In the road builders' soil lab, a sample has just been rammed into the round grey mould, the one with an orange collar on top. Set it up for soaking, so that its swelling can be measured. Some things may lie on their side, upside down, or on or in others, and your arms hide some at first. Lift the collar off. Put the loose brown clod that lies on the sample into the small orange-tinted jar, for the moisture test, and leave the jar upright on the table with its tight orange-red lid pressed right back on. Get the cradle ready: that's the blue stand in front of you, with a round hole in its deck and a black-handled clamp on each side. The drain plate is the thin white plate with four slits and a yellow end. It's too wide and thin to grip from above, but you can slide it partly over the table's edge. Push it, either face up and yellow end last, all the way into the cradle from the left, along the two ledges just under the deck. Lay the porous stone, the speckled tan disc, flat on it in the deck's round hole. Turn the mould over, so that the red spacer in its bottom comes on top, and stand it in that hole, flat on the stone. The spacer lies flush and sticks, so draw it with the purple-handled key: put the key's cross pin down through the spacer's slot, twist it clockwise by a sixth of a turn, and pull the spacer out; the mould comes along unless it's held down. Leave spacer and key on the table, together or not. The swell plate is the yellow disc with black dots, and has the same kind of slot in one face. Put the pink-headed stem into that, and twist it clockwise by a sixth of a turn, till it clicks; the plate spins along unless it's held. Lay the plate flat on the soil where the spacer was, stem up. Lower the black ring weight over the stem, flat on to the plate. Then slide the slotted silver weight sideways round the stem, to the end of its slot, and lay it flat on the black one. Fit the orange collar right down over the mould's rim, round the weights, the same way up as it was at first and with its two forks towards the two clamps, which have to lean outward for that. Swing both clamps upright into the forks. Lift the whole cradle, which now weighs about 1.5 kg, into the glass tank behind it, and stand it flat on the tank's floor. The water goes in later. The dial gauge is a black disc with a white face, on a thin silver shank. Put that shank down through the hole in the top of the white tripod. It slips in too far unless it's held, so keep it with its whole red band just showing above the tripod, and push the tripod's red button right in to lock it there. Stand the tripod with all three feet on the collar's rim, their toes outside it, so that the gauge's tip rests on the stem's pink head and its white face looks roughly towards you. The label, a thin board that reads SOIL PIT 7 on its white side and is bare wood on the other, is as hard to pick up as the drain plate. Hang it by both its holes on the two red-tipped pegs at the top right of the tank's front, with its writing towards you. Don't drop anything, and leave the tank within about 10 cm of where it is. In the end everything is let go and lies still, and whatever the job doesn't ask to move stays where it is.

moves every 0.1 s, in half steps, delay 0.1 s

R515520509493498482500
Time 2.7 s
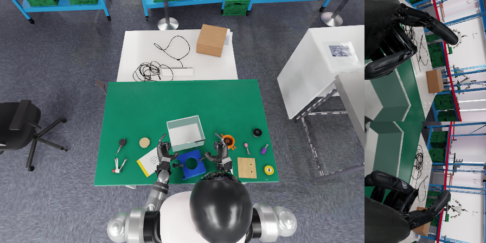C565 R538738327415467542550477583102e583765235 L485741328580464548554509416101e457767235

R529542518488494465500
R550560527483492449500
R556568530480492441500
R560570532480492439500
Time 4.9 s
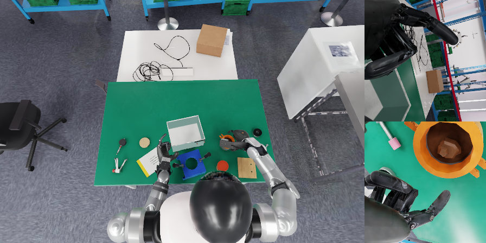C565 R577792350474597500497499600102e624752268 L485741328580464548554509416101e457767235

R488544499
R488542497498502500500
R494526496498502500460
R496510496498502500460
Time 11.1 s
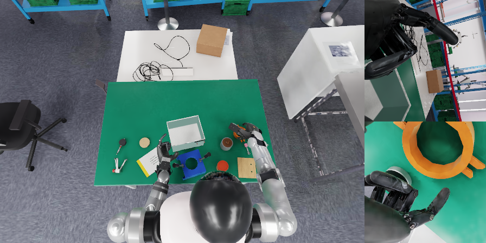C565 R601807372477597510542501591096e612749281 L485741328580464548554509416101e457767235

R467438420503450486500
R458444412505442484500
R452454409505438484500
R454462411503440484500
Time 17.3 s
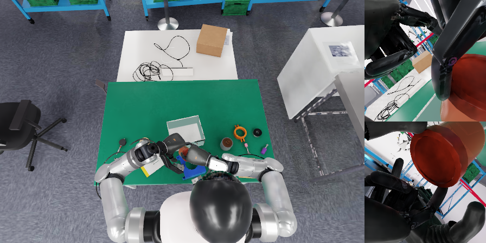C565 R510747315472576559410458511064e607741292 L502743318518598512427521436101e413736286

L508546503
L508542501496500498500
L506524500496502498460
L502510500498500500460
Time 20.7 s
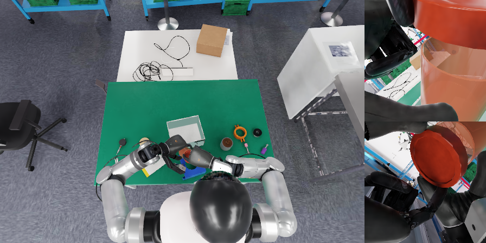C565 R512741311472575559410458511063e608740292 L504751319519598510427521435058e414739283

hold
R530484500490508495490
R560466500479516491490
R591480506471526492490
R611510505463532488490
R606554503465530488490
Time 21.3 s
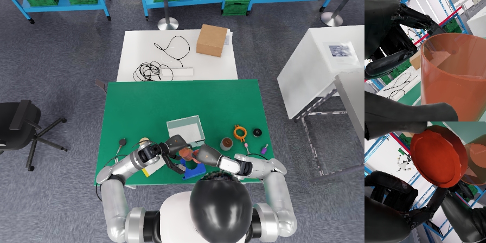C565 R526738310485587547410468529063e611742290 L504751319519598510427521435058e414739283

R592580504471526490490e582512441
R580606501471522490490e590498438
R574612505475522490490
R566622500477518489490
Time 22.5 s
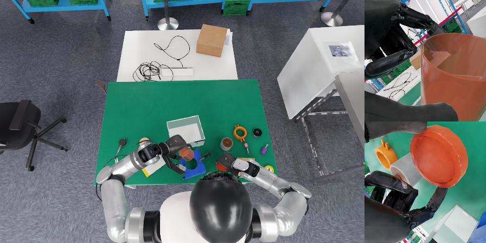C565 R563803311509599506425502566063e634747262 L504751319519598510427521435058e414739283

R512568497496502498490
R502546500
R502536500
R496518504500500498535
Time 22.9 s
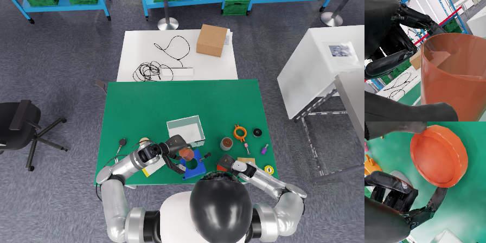C565 R565816310510599503426505567063e631750261 L504751319519598510427521435058e414739283

R493508508500502498535
R495500508500502500527
R500500506500500500506
R502498506
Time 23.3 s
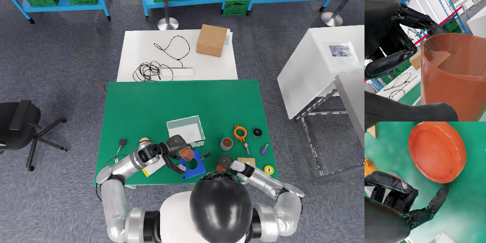C565 R564818311510599503427506568089e629751262 L504751319519598510427521435058e414739283

R502498506
R502500506
R502500504
hold
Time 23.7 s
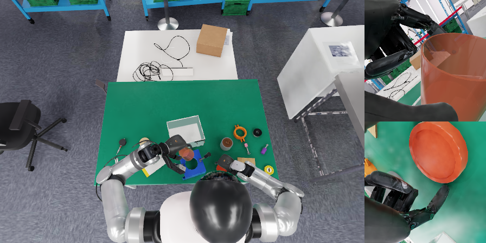C565 R564818311510599503426506568089e629751262 L504751319519598510427521435058e414739283

hold
R498472502
R496446500
R508438530499522512495
R519442553498540524495
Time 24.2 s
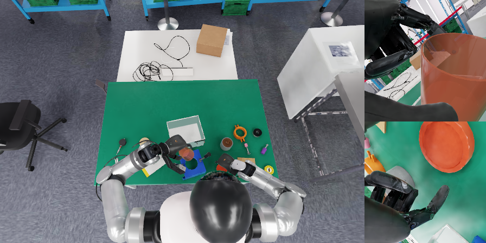C565 R564811312508600502428505570089e631750262 L504751319519598510427521435058e414739283

R528446566496550530489
R528448568492554533490
R533450572492556533487
R529450570492556533492
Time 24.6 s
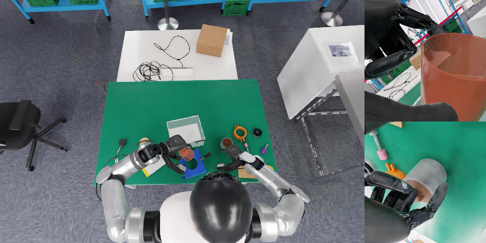C565 R569799326486599499458496591076e632750259 L504751319519598510427521435058e414739283

R529462570492556535487
R527472570494556534491
R526496564492554533489
R522512561494548530493
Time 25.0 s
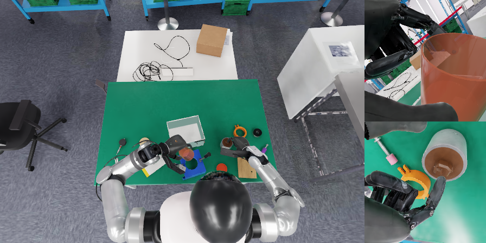C565 R575791341463593505499495600057e627753258 L504751319519598510427521435058e414739283

R517522545493536522500
R510522529495526516500
R505510516499512508500
R502502504
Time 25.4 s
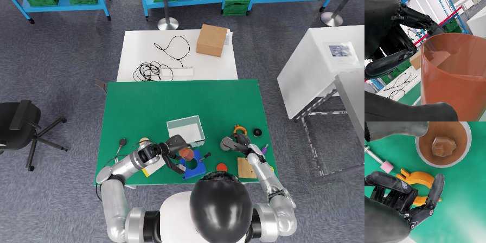C565 R578795349452587511522500597051e620757259 L504751319519598510427521435058e414739283

hold
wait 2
R492516503
R482534503
R476540500
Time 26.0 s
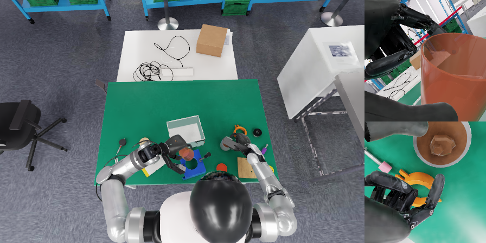C565 R577797350452587512523500597051e619758259 L504751319519598510427521435058e414739283

R478536499
R486520501500500500460
R492506501500500500460
R498502500500500500479
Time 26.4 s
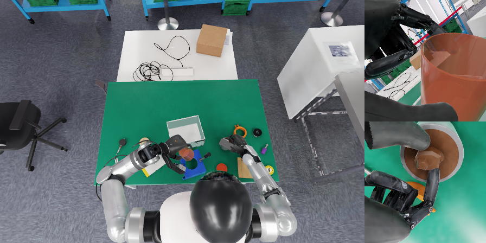C565 R574803350451587512523500597022e615759260 L504751319519598510427521435058e414739283

R498500500500500500484
R500500500500500500484
R500500500500500500484
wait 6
R496476498
R494452496502498500490
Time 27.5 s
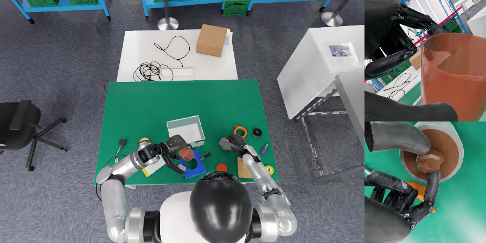C565 R573802350451587511523500597019e615759260 L504751319519598510427521435058e414739283

R473430480516486493490
R450424463523474486490
R435418452525468486490
R437412454527468486490
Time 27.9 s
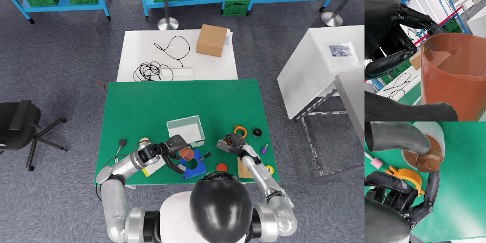C565 R566787346455588516510487599019e619758258 L504751319519598510427521435058e414739283

R437410454527468486490
R437406456525470486490
R439402460527470486490e493500514
R437400462527470486490e483502523
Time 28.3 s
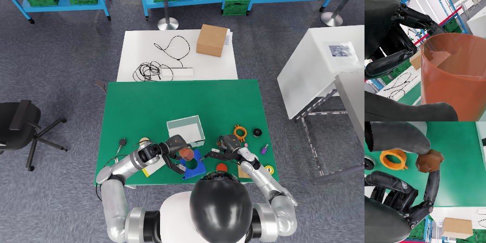C565 R553769337460589523486469594019e621756259 L504751319519598510427521435058e414739283

R433400458527470488490
R431400458529468488490
R427408455531466486490
R423410455533464486490e456492559
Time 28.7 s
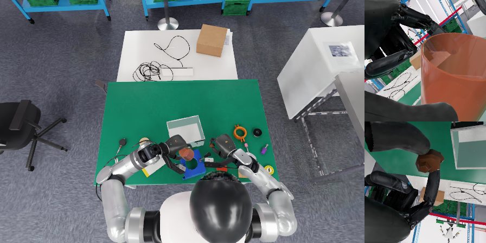C565 R539749328463587531462455581019e617755266 L504751319519598510427521435058e414739283

R414430447537460484490e452488559
R406446442539456483490
R410488442537458482490
R417516449535460484490
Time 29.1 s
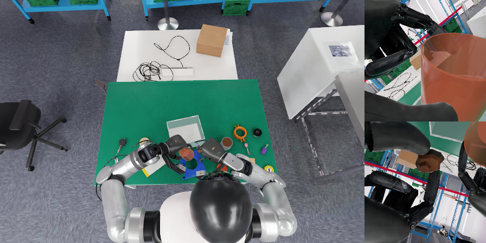C565 R521738317462582543436443552019e610752278 L504751319519598510427521435058e414739283

R442538476519476489490
R466538504508490494490
R481534515
R487526515
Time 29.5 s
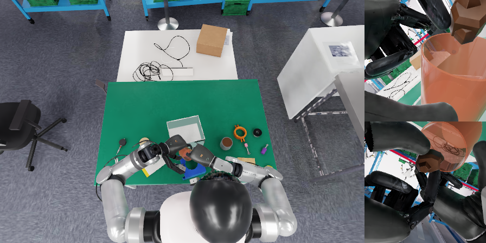C565 R511744313461579547426443534019e607750283 L504751319519598510427521435058e414739283

R493514508
R498504502
R498498500500500500520
R496496502500500500520
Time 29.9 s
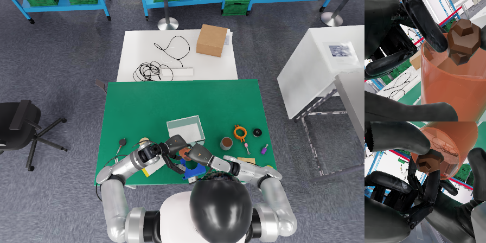C565 R509747315461579547425443534019e607750283 L504751319519598510427521435058e414739283

R496496502500500500516
R500500502500500500505
hold
hold
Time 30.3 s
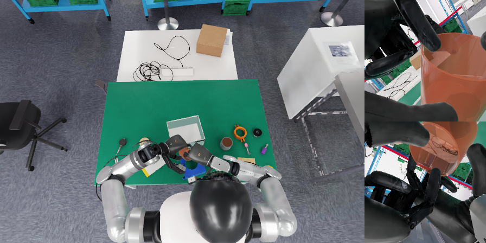C565 R509746315461579547425442534031e606750283 L504751319519598510427521435058e414739283

hold
hold
R511482489
R523462477
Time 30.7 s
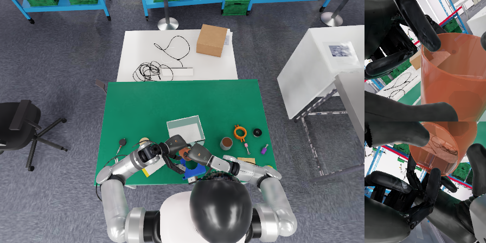C565 R509745314461579547425443534031e606749283 L504751319519598510427521435058e414739283

R553444479490506495513
R581442489477512489513
R600474498473514488521
R608514499469516486517
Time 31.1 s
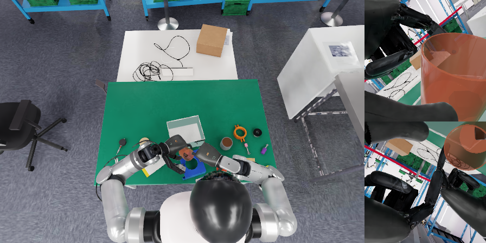C565 R522737311468587539424452544045e610749283 L504751319519598510427521435058e414739283

R600558500469516484518
R588580498473514486513e591488450
R576600495475510488514e597478448
R572608499479510487511
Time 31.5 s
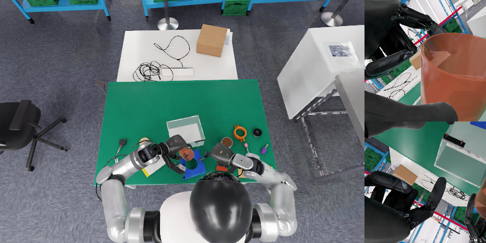C565 R540748310480595523425470559066e623748274 L504751319519598510427521435058e414739283

R562616496479508487512
R556618494481508489509
R552618493483508491511
R550620493483506491509
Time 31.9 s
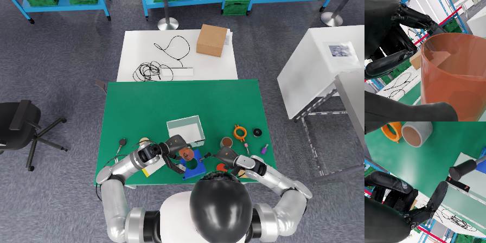C565 R552771311488599512427483566078e635746264 L504751319519598510427521435058e414739283

R546620493483506491510
R542620493483506491507
R536612492486506493507
R532602494488504495505
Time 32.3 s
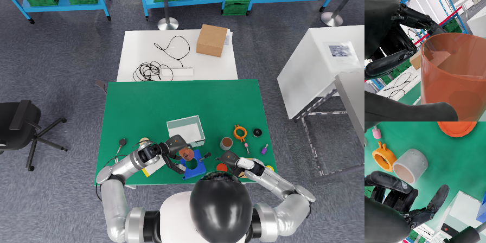C565 R562795310494600502430494571088e637746259 L504751319519598510427521435058e414739283

R520576495492502497500
R512552495494502496500
R502524496
R498508496
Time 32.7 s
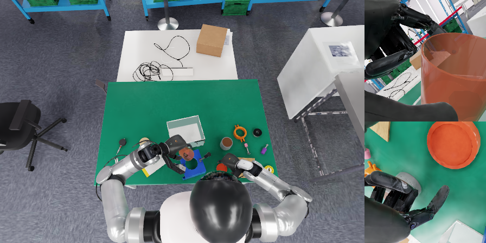C565 R566808310497600497431500572090e635748258 L504751319519598510427521435058e414739283

R496500498
hold
R496500498
R496500498
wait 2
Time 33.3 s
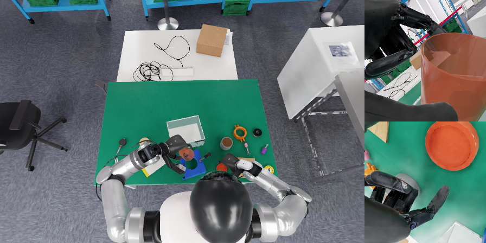C565 R566809310497600496431500572090e634748258 L504751319519598510427521435058e414739283

hold
R500520498
R500538498
R500544494
R498540496
R498524498500500500460
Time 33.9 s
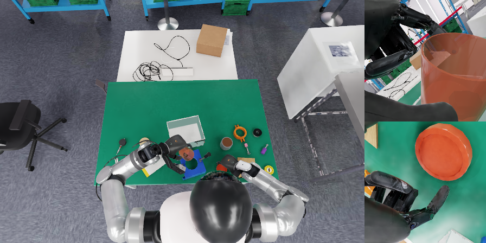C565 R566816309497600497431500572090e632750258 L504751319519598510427521435058e414739283

R500508500500500500460
R500500502500500500460
R500500500500500500460
R500500500500500500460
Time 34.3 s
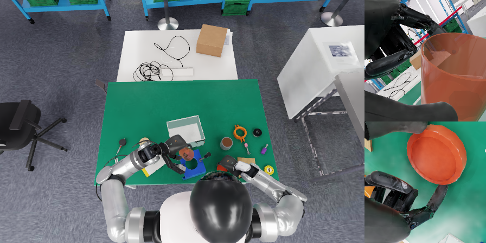C565 R566818309496600497431500572063e631751258 L504751319519598510427521435058e414739283

R500500502500500500460
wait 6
R500476500
R500450500
R492416503504498502490
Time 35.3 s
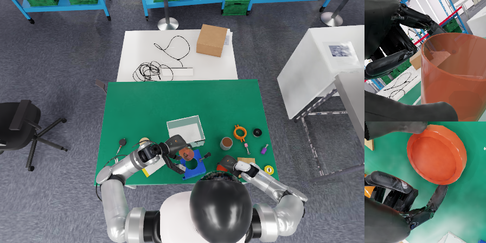C565 R565815309497600496431501572063e632750258 L504751319519598510427521435058e414739283

R486398505508494501490
R480384505510492503490
R478380505512492503490
R474378506512490503490
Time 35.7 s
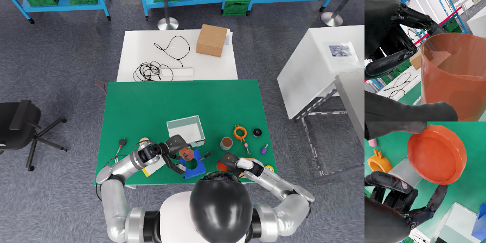C565 R562794309495600500428497569063e636746260 L504751319519598510427521435058e414739283

R470378506512490505490
R466378506516488505490
R462380504516486505490
R454380505518484507490
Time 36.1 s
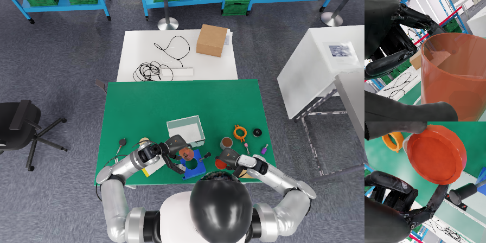C565 R556771309493600507423490563063e636743266 L504751319519598510427521435058e414739283

R448382507520484507490
R434390506527478508490
R422400507531474512490
R402436504537466514490
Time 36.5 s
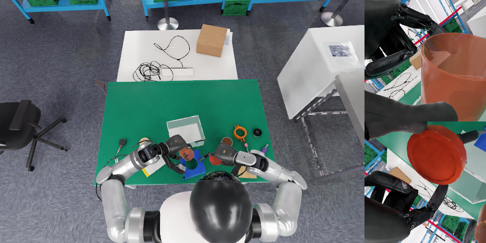C565 R544748310486597520416478549063e628742278 L504751319519598510427521435058e414739283

R386466505541462513490e452472565
R390494499537462510490e453476553
R398504503537464510490
R424502499526474506490
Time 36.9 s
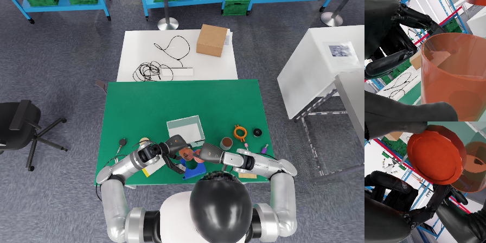C565 R522742312469586541410460518063e618738290 L504751319519598510427521435058e414739283

R450496499516482505490
R474494500508490503490
R492498501
R500498498
